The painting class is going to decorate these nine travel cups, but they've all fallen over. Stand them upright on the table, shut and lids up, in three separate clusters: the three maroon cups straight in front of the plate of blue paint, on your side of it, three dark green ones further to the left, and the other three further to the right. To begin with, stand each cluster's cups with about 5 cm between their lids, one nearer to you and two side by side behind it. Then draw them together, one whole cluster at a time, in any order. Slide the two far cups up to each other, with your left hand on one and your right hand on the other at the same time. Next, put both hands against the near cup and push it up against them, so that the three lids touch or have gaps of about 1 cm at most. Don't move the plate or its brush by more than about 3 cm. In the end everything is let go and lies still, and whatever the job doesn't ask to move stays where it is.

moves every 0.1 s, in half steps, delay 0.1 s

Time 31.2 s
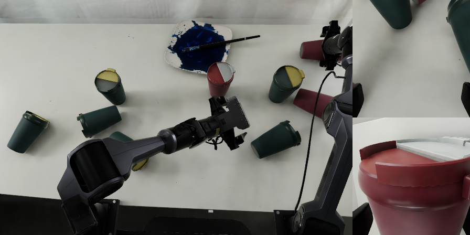C567 R619704400510587549495550413083 L530690327560568542534526410098

R500500500500500500483 L333504493482488543500
R500500500500500500483 L334502501482484539500
R500500500500500500483 L334502507480480533500
L334500511480476529500
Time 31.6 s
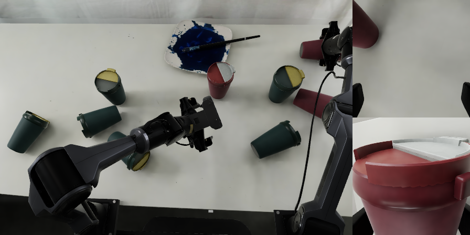C567 R619705400509587549495549413078 L503690325539584538533526409098

L334498513477470525500
L335496515477468523500
L336494513477464519500
L336492511477462517500
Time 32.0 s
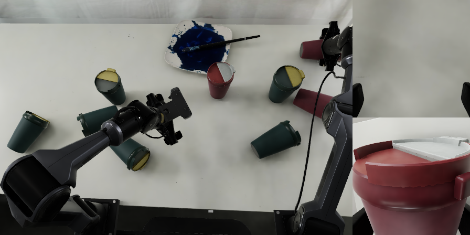C567 R619705400509587549495549413078 L476689328520593532545520413098

L336490509477460513500
L336488507479458511500
L338484505480458509500
L340482505480456507500
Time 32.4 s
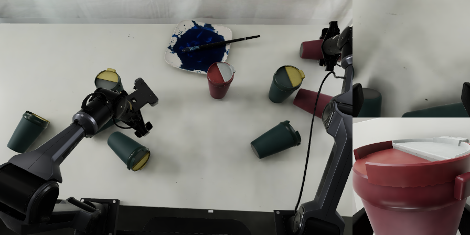C567 R619705400509587549495549413078 L450688331506597523562514423098

L340478505482458507500
L342474507486460507500
L342478505487464511500
L340482501485468513500
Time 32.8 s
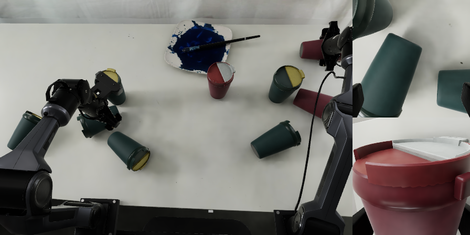C567 R619705400509587549495549413078 L424684332499599516579510440098

L336486499485472517500
L336486497485478517500
L334488497483484521500
L333490495483488521500
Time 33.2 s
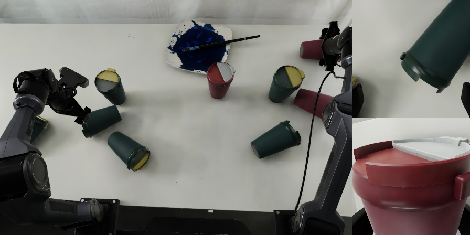C567 R619705400509587549495549413078 L398682333489599509587514452098

L333496493481492523500
L335500491479494525500
L349510490477498523500
L361516490477502521500
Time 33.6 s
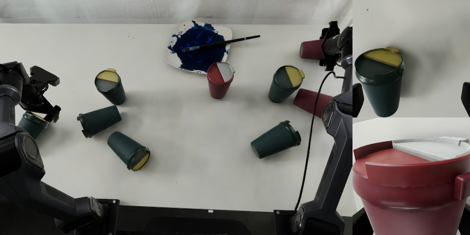C567 R619705400509587549495549413078 L372681334477597499587520455098

L393526488479502515500
L419534486482502509500
L453524489488500505500
L474512493494500502500
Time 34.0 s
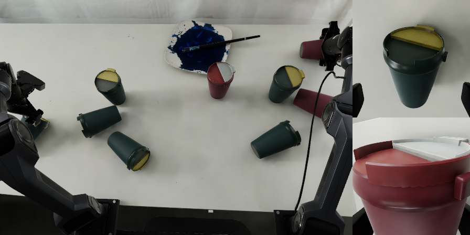C567 R619705400509587549495549413078 L356686332471595490585521452098

L486500497
L488496499
L490496499
L490498499
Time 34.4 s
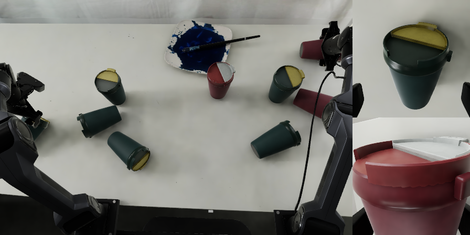C567 R619705400509587549495549413078 L355687332470595489585521452098

L492498496
L494500496
L496500498
hold
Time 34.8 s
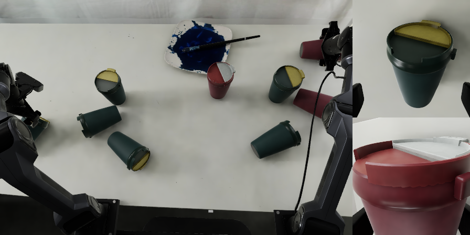C567 R619705400509587549495549413078 L354687332470595488585521452098

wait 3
R496482502502498500490
R492468504502496502490
R466444508504488504490
R443420513508480506490
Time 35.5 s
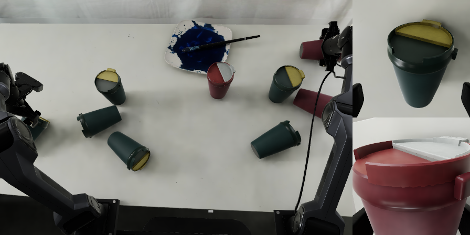C567 R619704399508588547495548412078 L354687332469595488585521452098

R405398521516468505490
R375378529522460505490
R353372528528454504490
R343380525528452504490
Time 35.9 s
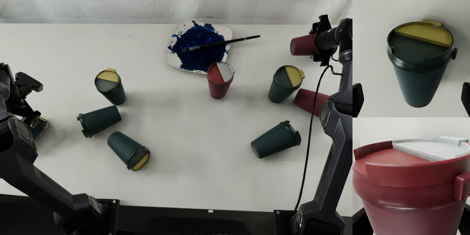C567 R605695401497587550507550414078 L354687332470595488585521452098

R341394517530454502490
R342402513532456500490
R342408509534456498490
R342408507536458494490
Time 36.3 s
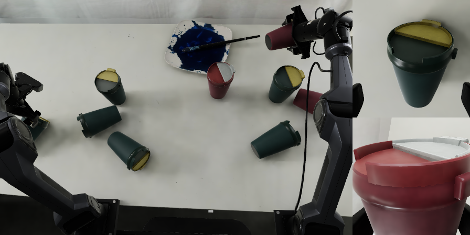C567 R579684402481581555527558424078 L354687332470595488585521452098

R342414505539458490490
R340418503541458488490
R340424501545460483490
R340428499547460481490
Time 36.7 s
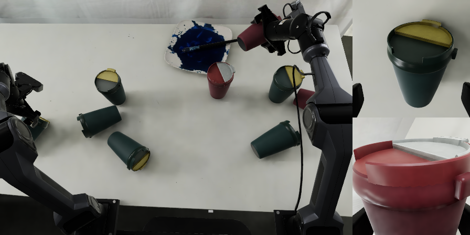C567 R553677401471574560548566442078 L354687332470595488585521452098

R339430495551462479490
R339432493553462479490
R341432489557464479490
R343432487559466479490
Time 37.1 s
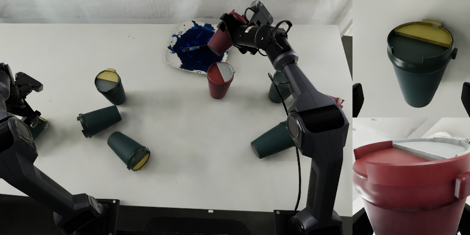C567 R525674399463565567567568471078 L354687332470595488585521452098

R345434481561468479490
R346436474561470481490
R350440464563474481490
R353444458565476482490
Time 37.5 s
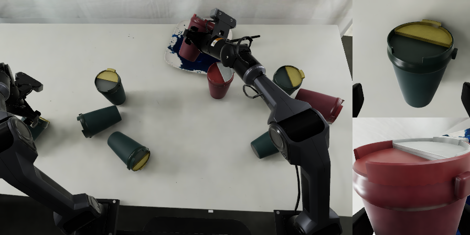C567 R498671394455552573578562504078 L354687332470595488585521452098

R361458448569482482490
R366470437573486480490
R408498433571504476490
R448520433565518476490
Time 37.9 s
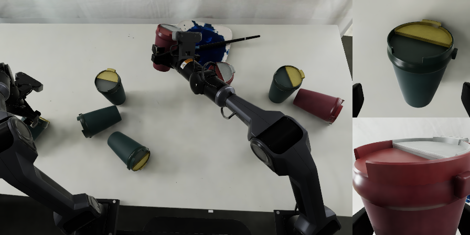C567 R474670383450532580582546534078 L354687332470595488585521452098

R513544441556536469490
R557556451548548465490
R586554463538552464490
R595548473532550466490
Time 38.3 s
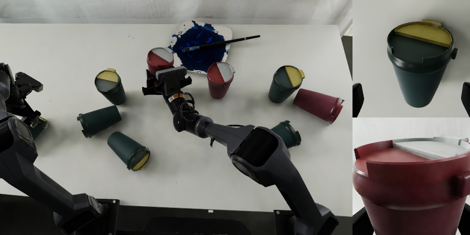C567 R472683371465518592593519531078 L354687332470595488585521452098

R581534482525538475490
R565526486519530481490
R541514490515518489490
R526506493512512493490
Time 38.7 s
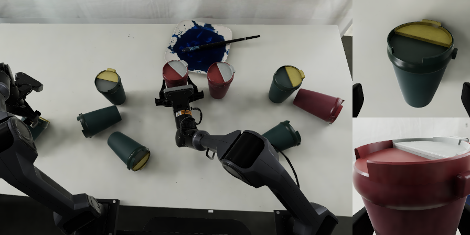C567 R484693368486513598599502514078 L354687332470595488585521452098

R514498497510508497490
R512496499508506500490
R510494499506504500490
R510494501
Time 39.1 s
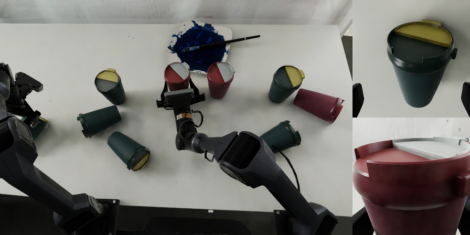C567 R485694367488509599599500512078 L354687332470595488585521452098

R510494501
R510494501
R508494500
R506494500
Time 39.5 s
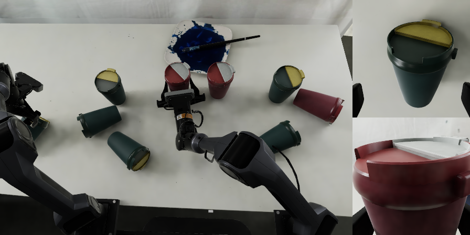C567 R485694367489509599599500511078 L354687332470595488585521452098

R504496500
R502496502
R500496502
R500496500
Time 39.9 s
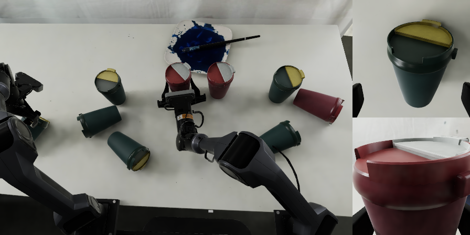C567 R486694367490508599599499511078 L354687332470595488585521452098

R498496500
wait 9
R500500500500500500523 L495522490498498504500
R500504500500500500523 L489544483496494508500
R500504500500500500517 L485564477496494508500
R498508498 L481574479500494508500
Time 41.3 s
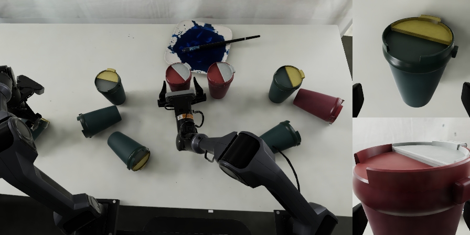C567 R486693367490506599600499510098 L353690330468594485585522452098

R497510484 L481568483502496506500
R498508470 L481562487
R505510442488496503500 L485550491
R507508417480492507500 L488544493
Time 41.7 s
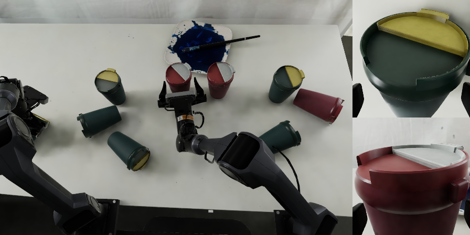C567 R487692365491506599600499509099 L350700327466593484585524454098

R529510412461488522500 L492534494
R548512417444486535500 L494526494
R568520426428490546500 L498518496
R585526435423494548500 L500512498
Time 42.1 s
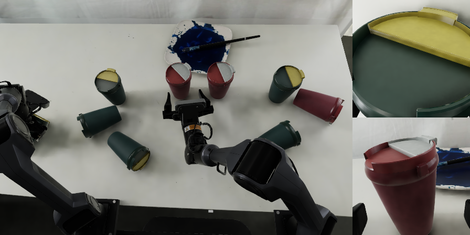C567 R492690352484522596598515513099 L348705326465593484585524454098

R601528438421502550500 L502508498
R611528438423508548500 L502506498
R623518443427518550500 L502506498500500500492
R631510449429524550500 L502506498500500500492
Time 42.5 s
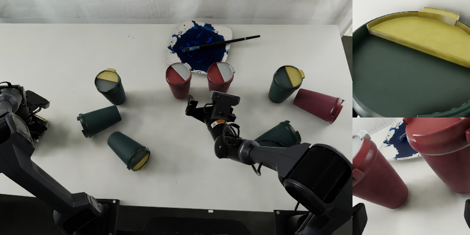C567 R510690345477551583588547496099 L348705326465593485585524454097

R640498460435534550500 L502506498500500500490
R642490468441540547500 L502504500500500500494
R643482474448544545500 L502502500500500500471
R641476476452548545500 L500500502500500500473
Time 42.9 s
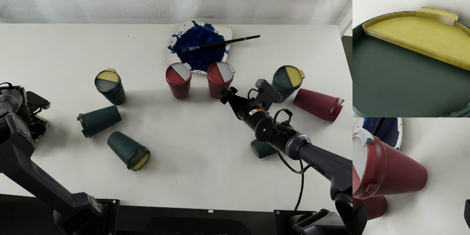C567 R534686343477568570567563461099 L348706325465592485585524454082

R639470482454552543500 L500500500500500500483
R638464488458552540500 L500500500500500500483
R638466488456554538500 L500500502500500500483
R637472484452556539500
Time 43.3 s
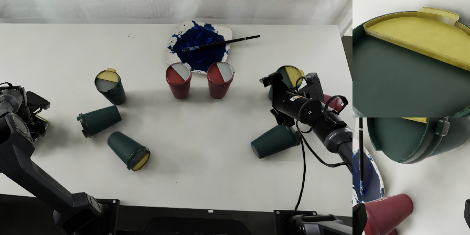C567 R560679343481576562533565431099 L348706325465592485585524454078

R633484481448560537500
R631502477444562535500
R625522471440562533500
R618534469438562531500
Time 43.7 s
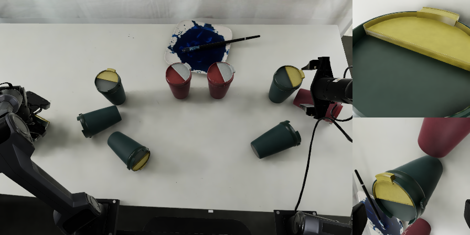C567 R584673344486585551492550414099 L348706325465592485585524454078

R602544468439558527500
R590552467443556523500
R562560469453542519500
R541564474461530516500
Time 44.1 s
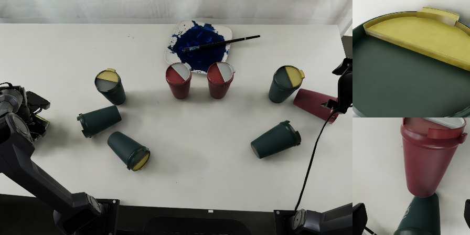C567 R602678343488594531457524413099 L348706325465592485585524454078

R515550477473516512500
R501532480480506507500
R495518480486502505500
R491512480488498505500
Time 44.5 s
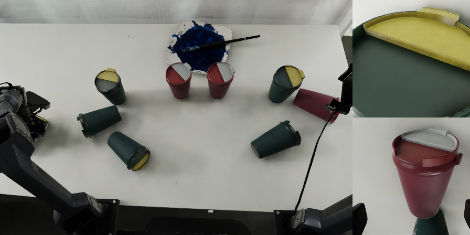C567 R607684342488596524447515416099 L348706325465592485585524454078

R491512480488498507500
R491512480488498507500
R493510484490498505500
R495508490494500502500
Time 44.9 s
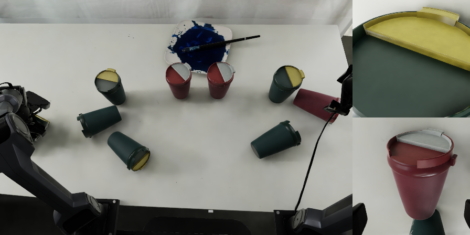C567 R606685341487597521448511416099 L348706326465592485585524454078

R498504494
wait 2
L504484504502500500490
L507466510504500502490
L524446531520498505490
L539426550536498508490
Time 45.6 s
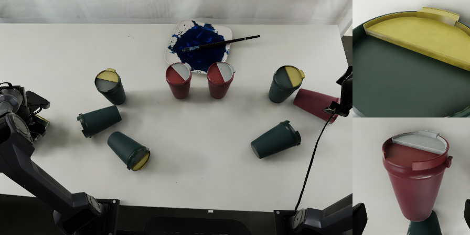C567 R606685340486597520448510415099 L348705326465593485586525455078

L564422573561494511490
L581432588577492512490
L585440591589490507490
L585442589594490501490
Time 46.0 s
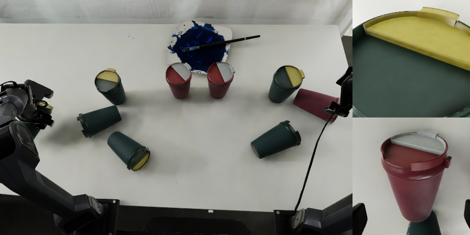C567 R606685340486597519448509415099 L356698334462592505586538465078

L579440588596492491490
L577438590595496483490
L583444592590506469490
L589450591586514457490
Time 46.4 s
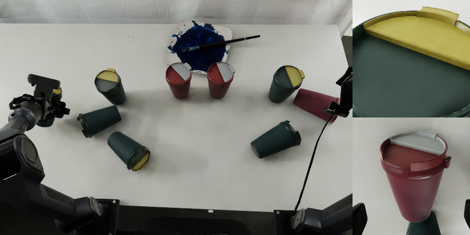C567 R606685340486597519448509415099 L370693348464580549590544495078

L593458585577524450490
L594464577569530444490
L579484558555528449490
L566494542548524455490
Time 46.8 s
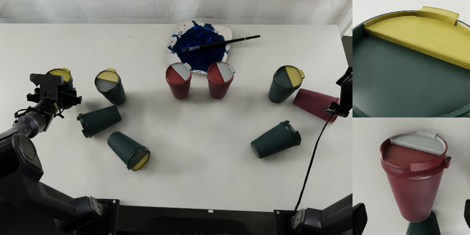C567 R606685340486597519448509415099 L384690361489560579598519499078

L546506528536516468490
L529514518531510476490
L513512511521506489490
L502508508518502497490
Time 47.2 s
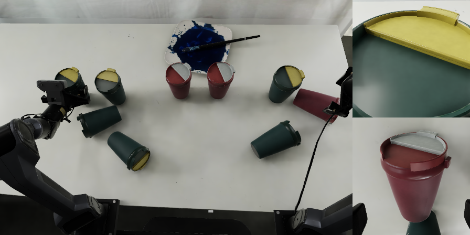C567 R606685340486597519448509415099 L392695366507548588600500492078

L500498504512500501490
L500496500506500502490
L502496496
L502496496
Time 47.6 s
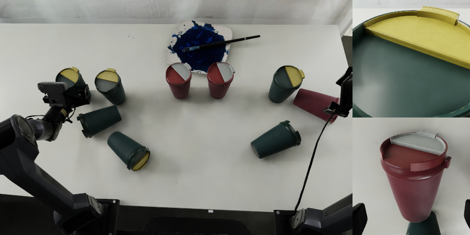C567 R606685340486597519448509415099 L392696367508543590600500492078

L502496496
L502496496
L502498496
L502498498
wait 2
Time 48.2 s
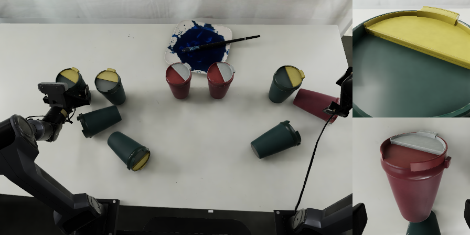C567 R606685340486597519448509415099 L392696367508543590600500491078

hold
R496522506 L500498500500500500522
R493546512 L500498498500500500522
R491566517 L500498498500500500516
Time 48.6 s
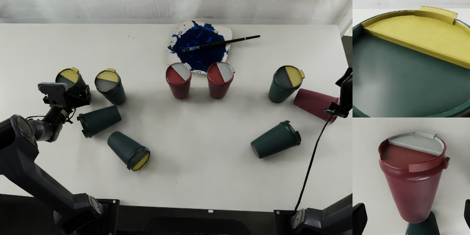C567 R606687340486597519448509415099 L392696366508543590600500491090

R489578521 L498496500
R489576519 L497488488
R491568517 L497482476
R491556517 L499474450496496496500
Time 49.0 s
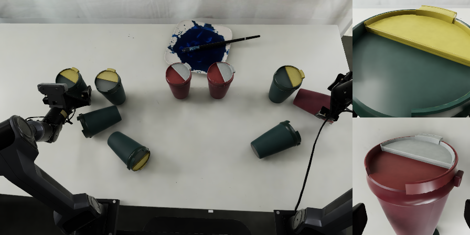C567 R605697341487598518447508416099 L392696365507543590600500492098

R491548515 L502470430491492490500
R491536513 L508486423478476473500
R493530510 L514506425466462460500
R492520508 L510522431459446452500
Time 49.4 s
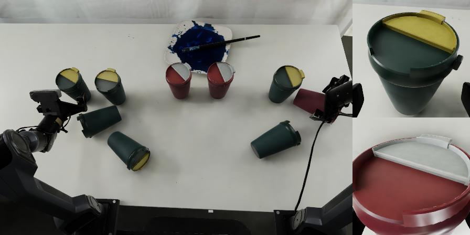C567 R604704342487597518447509416099 L392691355503547588600493500098

R494514506 L511526437459436452500
R494510504 L505520442462428456500
R494508504 L499512442466422458500
R494508504500498502492 L499498442468420462500
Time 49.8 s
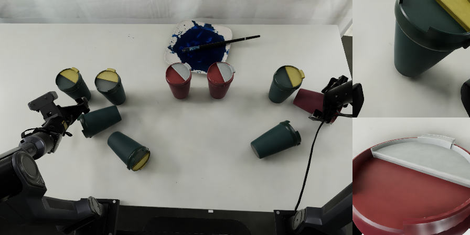C567 R604705343487597518447509416099 L394693346491563577592475531098

R494508504500498502492 L501486442470418462500
R496506504500500502490 L507472448472420459500
R498504502500500502494 L519466451474424455500
R500502502500500500471 L534470456473430447500
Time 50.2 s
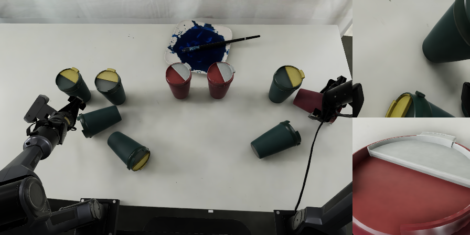C567 R603706343486597518447508415088 L394690335475580554557467575098

R500500502500500500473 L540472460473432441500
R500500502500500500483 L544476470475434437500
R500500500500500500483 L547478475478436435500
R500500500500500500483 L545482485478438433500
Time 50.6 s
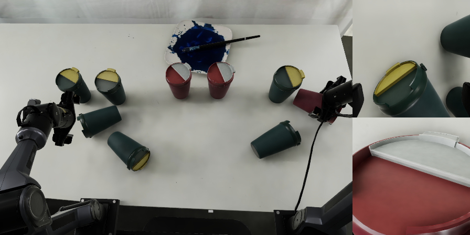C567 R603706343486597518447508415078 L400685329485593535516468593098

L544488494478438431500
L538494504480444435500
L535498510483448441500
L529514514485460455500
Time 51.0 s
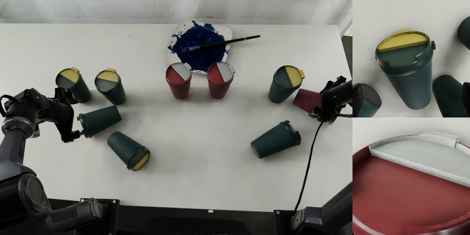C567 R603706343486597518447508415078 L406683328506597525478477595098

L525526517488470465500
L517524511491484478500
L508514508495492488500
L504506504496496494500
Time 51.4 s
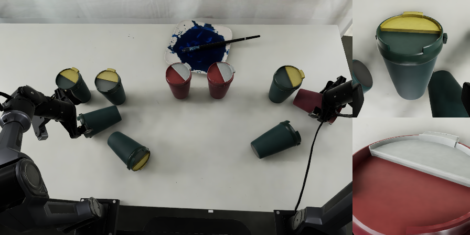C567 R603706343486597518447508415078 L410685331522595523458488590098

L502504502496496496500
L500504502
L500504502
hold
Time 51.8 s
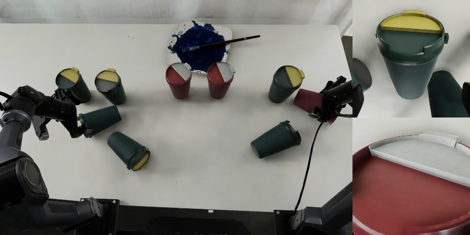C567 R603706343486597518447508415078 L410686331522595523456489589098

hold
hold
hold
hold
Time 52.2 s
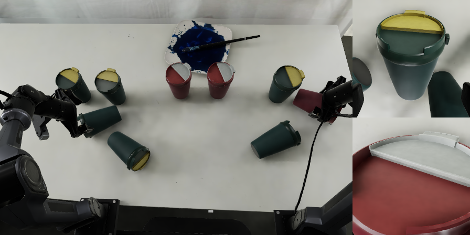C567 R603706343486597518447508415078 L410686331523595522456490589098

R508484500502498498490
R514468497504494496490
R528448492511480485490
R541426490519468475490
R553410483524454461490
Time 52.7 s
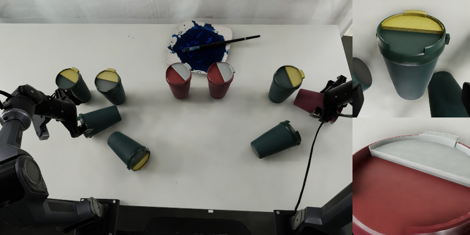C567 R604704343487597520453511413078 L410686331523595522455491589098

R555410477527444452490
R543414476527436446490
R531416480527432442490
R509416485527430442490
